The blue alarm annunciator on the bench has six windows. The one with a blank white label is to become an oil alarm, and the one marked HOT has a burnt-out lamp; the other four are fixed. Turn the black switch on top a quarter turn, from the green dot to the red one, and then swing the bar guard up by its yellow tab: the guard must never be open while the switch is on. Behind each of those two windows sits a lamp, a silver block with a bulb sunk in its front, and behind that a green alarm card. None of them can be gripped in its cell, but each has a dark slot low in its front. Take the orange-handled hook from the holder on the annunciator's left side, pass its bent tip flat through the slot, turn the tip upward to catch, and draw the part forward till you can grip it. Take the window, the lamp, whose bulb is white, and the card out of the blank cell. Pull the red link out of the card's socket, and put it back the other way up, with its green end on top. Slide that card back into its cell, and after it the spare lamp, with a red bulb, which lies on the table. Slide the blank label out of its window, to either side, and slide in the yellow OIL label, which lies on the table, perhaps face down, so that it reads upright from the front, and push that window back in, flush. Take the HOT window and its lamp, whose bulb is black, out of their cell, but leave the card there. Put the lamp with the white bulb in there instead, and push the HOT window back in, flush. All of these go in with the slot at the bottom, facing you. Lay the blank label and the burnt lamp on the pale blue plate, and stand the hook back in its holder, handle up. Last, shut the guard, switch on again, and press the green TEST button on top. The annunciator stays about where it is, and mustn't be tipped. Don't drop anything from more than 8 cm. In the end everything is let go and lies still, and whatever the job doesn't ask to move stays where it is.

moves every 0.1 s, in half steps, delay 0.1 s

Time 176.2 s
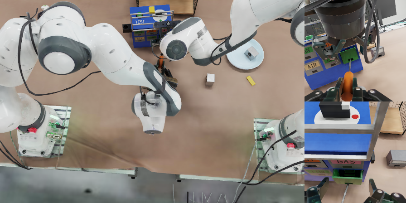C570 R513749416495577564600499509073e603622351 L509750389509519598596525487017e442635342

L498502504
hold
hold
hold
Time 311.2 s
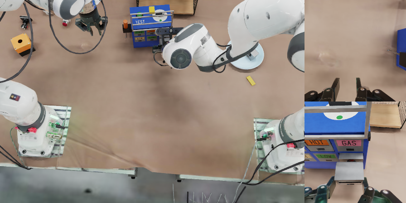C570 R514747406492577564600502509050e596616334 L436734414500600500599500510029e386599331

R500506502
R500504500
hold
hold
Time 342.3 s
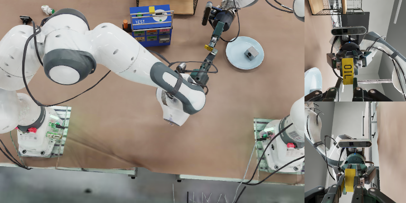C570 R559720387457500410500600500019e628641377 L564721385552500585500400499018e445637337

R500498502500500500515
R502500500500500500508
R506506498
R506508498 L498498504
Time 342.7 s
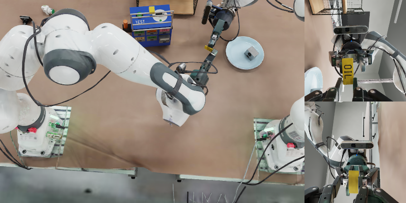C570 R558719387456500410500600500033e628641376 L564722384553500585501400500018e445637337

R506508498 L498498504
R504508498 L498498504
R504508500 L498498504
R504506502
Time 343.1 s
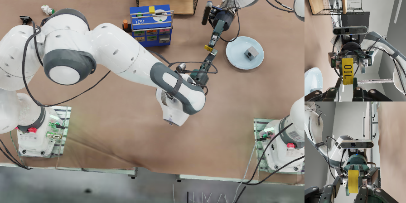C570 R559719387456499410500600499033e628641376 L564722385552500585501400499018e445637337

R504506504
R504506504
R504506506
R509506518 L498498498
R516506531 L498498496
R519508547510500493500 L487502491498496498490
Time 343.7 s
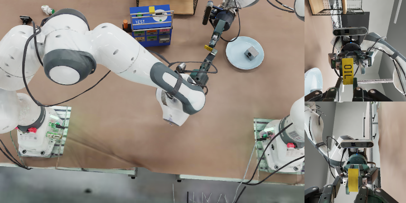C570 R559719387455499411500600499033e629641376 L564722385552500585501400499018e445637337

R519508559519502487500 L479504485498494498490
R503510556538506472500 L452520497498478498490
R489510547556512461500 L427536512500464498490
R472504530573518446500 L404558546500442498490
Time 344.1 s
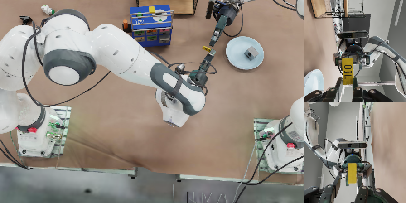C570 R561722395452511413507599508033e630638375 L561723385548501588501400501018e445638337

R463496510584520437500 L394582574502428500490
R459490492588524431500 L398596602500422500490
R461488480588528429500 L409606622500422500490
R459490480584536431500 L425600629500436500490
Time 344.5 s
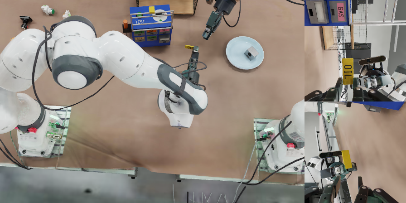C570 R554723401453556432539583541033e626620359 L544731395518500598499400501018e449645337

R459496484580542433500 L435592628500448502490
R449498491573550440500 L452570603500466504490
R438500498567556448500 L464548576500478504490
R426500504562560462500 L480528539498486506490
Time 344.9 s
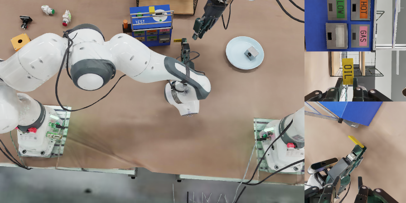C570 R545723401469591472573542554033e623604334 L535743413496500600498400500018e453658342

R418500511559562475500 L493514514498492504490
R425500514553558489500 L502508500498494504490
R433500516552552495500 L502508496498494504490
R445498515550542499500 L502510496498494506490
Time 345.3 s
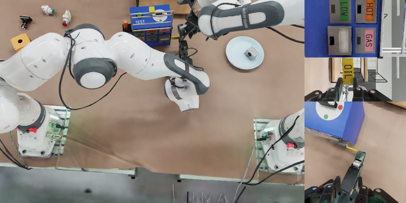C570 R534724403481598509592514535033e621602326 L533744417493500600498400500019e453661344

R453496515548534501500 L500510496498494506490
R455498517548528501500 L500510496498496504490
R455502519548526501500 L500510496
R447508521546522501500 L498506498
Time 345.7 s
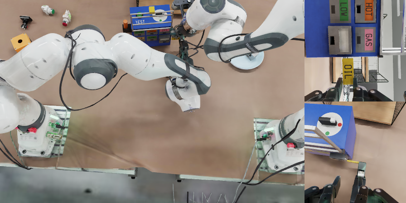C570 R529724404488592537598504520033e619602325 L533745417492501600499400501019e453662343

R438512528544520499500
R436512534536516498500
R434510540528512496500 L498496500
R446506537518506499500 L500496500
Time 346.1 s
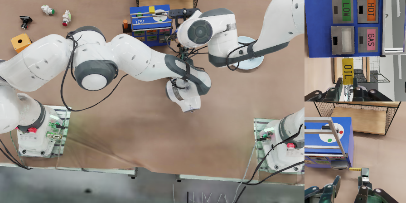C570 R524726405493583556599501510033e615604325 L533746417491501600500400501019e453663343

R460502534512502499500
R474498528508502500500
R479496523506502500500
R481494519506500500500
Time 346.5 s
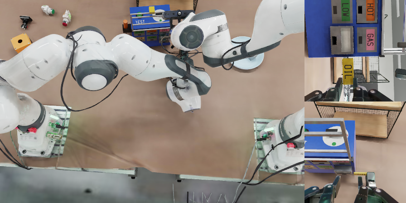C570 R521727407494581559600501509033e611606327 L533745417491500600500400500019e453663343

R479494517506500500500
R481496513
R486500509
R492504504
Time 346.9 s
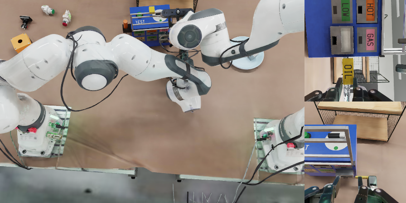C570 R519726409494579561600501509033e610606328 L533745417491500600500400500018e453663343

R498504502
hold
hold
R502496500
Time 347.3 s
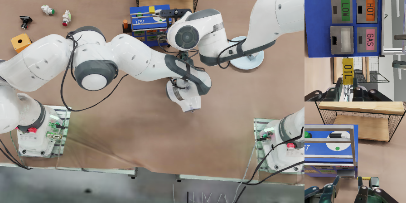C570 R518727409495579561600500509033e609607328 L533745417491500600500400500018e453663343

R502496498
R502496498
R502496498 L498500500
R502496498 L496500502
R502496498 L494502504500498502490
R502496498 L492504508
R502496498 L491506511
R502496498 L489508513502496500490
R502496498 L491508511
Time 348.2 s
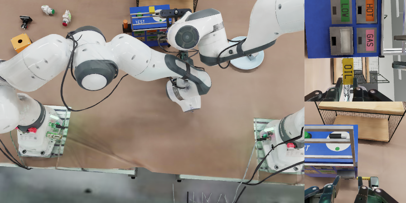C570 R518726409495579561600500508033e609607328 L533745417491500600500400500018e453663343

R502496498 L492510508
R502498498 L496508508
L498506506
R504500498 L498504508
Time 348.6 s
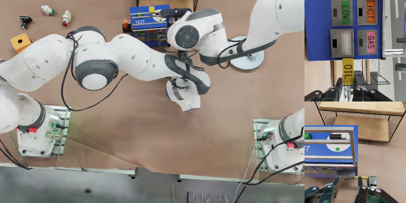C570 R518726409494579561600500508033e609607328 L532746418490500599501400500018e453663344

R504500498 L498504506
R504502498 L498504506
R504502498 L500504504
R504502498 L502504502
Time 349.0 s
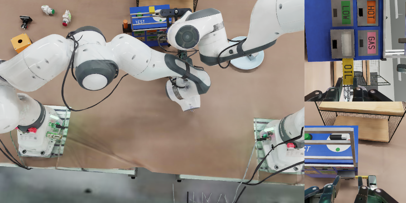C570 R518726410494579561600501508033e609607328 L531746418489500599501400500018e453664344

R504502498
R504502498
R504502498
hold
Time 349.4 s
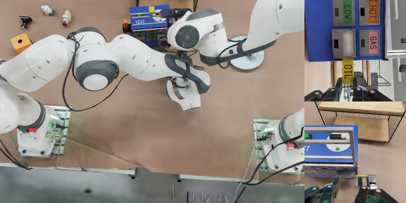C570 R518726409494579561600500508033e609607328 L532747419489500599500400500018e453665344

hold
hold
hold
hold
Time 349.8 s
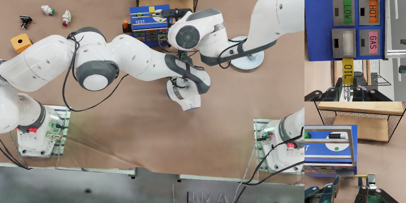C570 R519726409495579561600500508033e609607328 L532746419489500599500400500018e453665344

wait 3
L498498498
hold
L500498496
L500498494
L498498494500502500490
L498496496
L498496498
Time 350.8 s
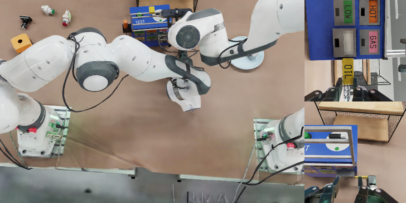C570 R519726409494579561600501508033e609607328 L532747418489500599500400500018e454665343

L496496498
L496496498
L496496498
L496496498
L496496498
L496496498
L496496498
L498494500
L498494500
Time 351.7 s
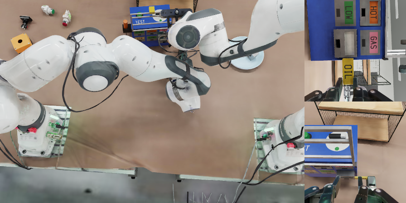C570 R519726409494579561600501508033e609607328 L532747417489500599500400500018e454664343

L500494500
hold
hold
hold
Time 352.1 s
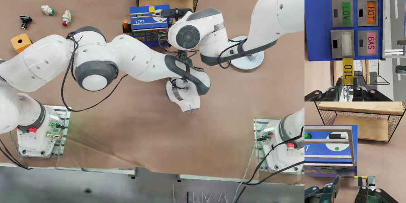C570 R519726409494579561600501508033e609607328 L532746417490499599500400499018e453663343

L500504502
L500504502
L502504502
L502504502
L502504502
L502504502
L502504502
L502504502
L502504502
L502504502
L502504502
L500504502
L500504502
L498504500
L494504500
L492504500
L490504501500502500490
L488504499
L486502499
L488500499
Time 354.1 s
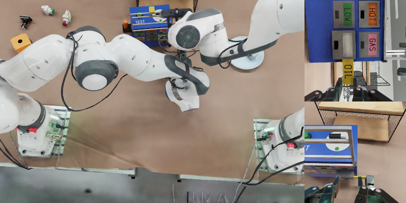C570 R519726409494579561600500509033e609607328 L531746418490499599500400499018e453663343

L488498501
L488498501
L488498501
L488498501
L488498501
L490498501
L490500501
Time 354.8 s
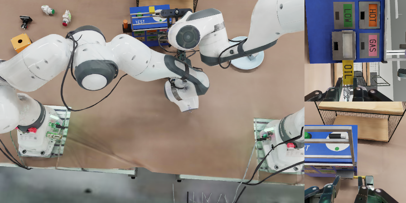C570 R519726409494579561600500509033e609607328 L530746418490499599500400499018e453663343

L494500500
hold
hold
L506500500
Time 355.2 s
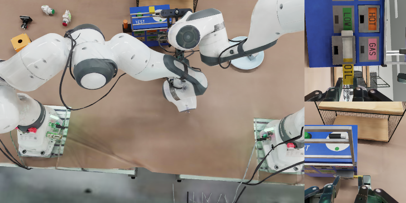C570 R519726409494579561600500509033e609607328 L528746418490499600500400499018e453661344

L506500500
L506500500
L506500500
L506500500
L506500500
L506500500
L506500500
L506500500
L506500500
L504500500
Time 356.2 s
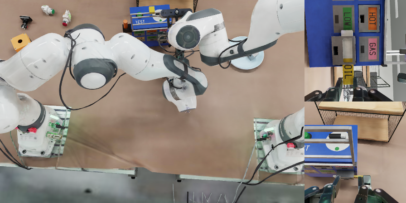C570 R519726409494579561600500509033e609607328 L529746418491499600500400499018e453661344

hold
L500500500500502500490
L496500498
L492500498
L486500499
L480500497
L474500498
L468500498
L468500498
L470500498
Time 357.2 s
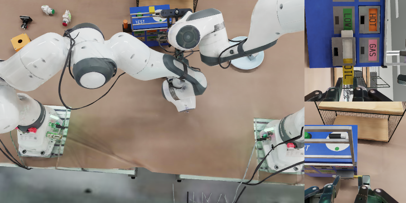C570 R519726409494579561600500509033e609607328 L528746417491499600500400499018e452660344

L474500498
L478500499
L480500499
L482500499
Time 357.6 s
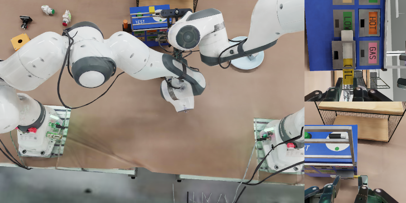C570 R519726409494579561600500509033e609607328 L526746417491499600500400499018e452659344

L484500499
L488500501
L492500500
hold
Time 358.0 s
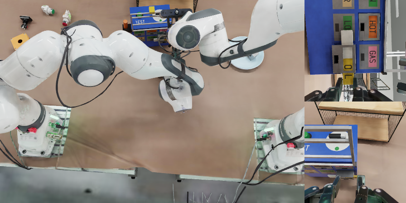C570 R519726409494579561600500509033e609607328 L524746417492499600500400499018e451657344

hold
hold
hold
L502500500500502500514
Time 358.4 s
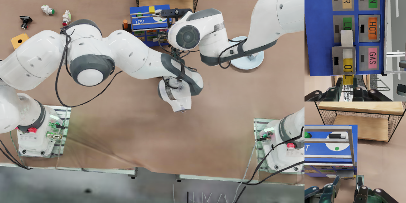C570 R519726409494579561600500509033e609607328 L524746417492500600500400500018e451657344

L502500500500502500510
L502500500500502500510
hold
L506494500
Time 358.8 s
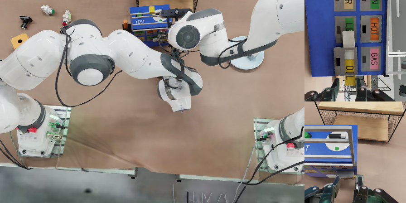C570 R519726409494579561600500509033e609607328 L523747417492500600500400500029e451657345

L506492498
L508492498
L506494498
L504494498
L504496498
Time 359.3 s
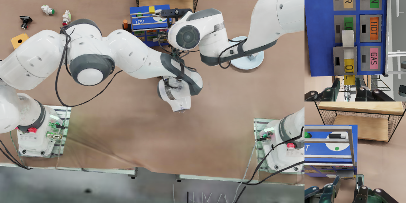C570 R519726409494579561600500509033e609607328 L524747418492500600500400500028e451657345

L502498498
hold
L502500498
L502500494
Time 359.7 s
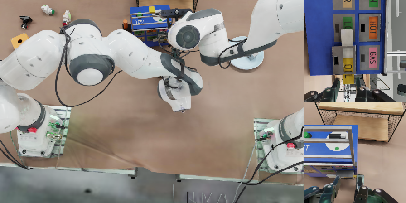C570 R519726409494579561600500509033e609607328 L524746417493500600500400500028e451657344

L501500488
L499500476
L498498464
L475490447
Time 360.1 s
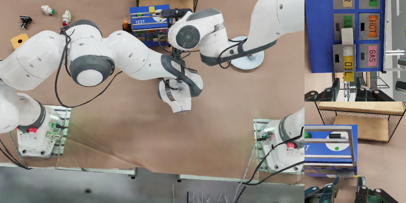C570 R519726409494579561600500509033e609607328 L525746415494500600500400500028e451656344

L450480437
L402464432500494500500
L364448432500492500500
L344440443497492488500
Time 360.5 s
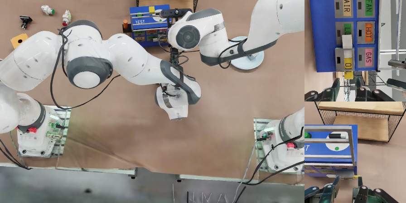C570 R519726409494579561600500509033e609607328 L521745407495499600500400499028e450652341

L337434451497492478500
L354442466493490452500
L374452477490488432500
L399466486487486413500
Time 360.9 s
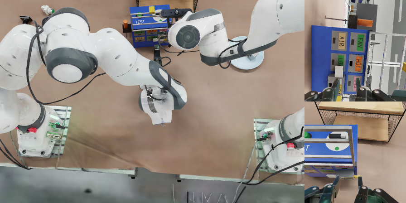C570 R519726409494579561600500509033e609607328 L502738400494501600485401500028e444637339

L419478489484484403500
L429484492484482395500
L435486490486478393500
L437486490486474393500
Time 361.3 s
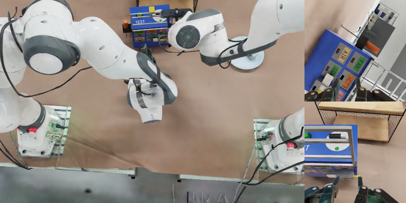C570 R519726409494579561600500509033e609607328 L491735399493510599439421504028e436627340

L439486490486472393500
L443484491488468393500
L443482491488466393500
L443482491490462392500
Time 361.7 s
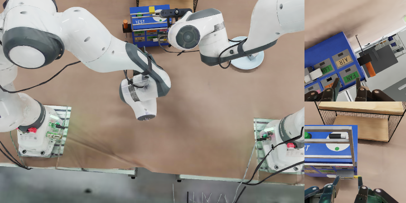C570 R519726409494579561600500509033e609607328 L483735399490521597406465498028e428619340

L445482491490460394500
L446482493492456394500
L448484493492454396500
L450484495494450396500
